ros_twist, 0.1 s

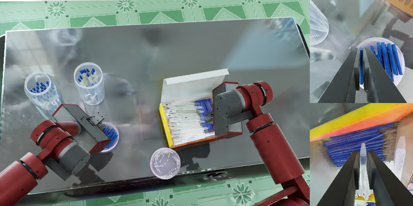R 541 -304 42, 11 11 -99, -99 10 -10, 10. L 544 57 34, 29 -36 -89, -78 -63 0, 4. Camera 284 1 883, 35 -14 -92, -11 -99 11

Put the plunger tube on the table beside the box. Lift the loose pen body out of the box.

right_twist: {linear: {x: -0.028, y: 0.025, z: 0.146}, angular: {x: 0.08, y: 0.13, z: -0.18}}
right_gripper: {position: 0.008}
left_twist: {linear: {x: -0.032, y: 0.057, z: 0.105}, angular: {x: 0.02, y: 0.00, z: 0.85}}
left_gripper: {position: 0.002}
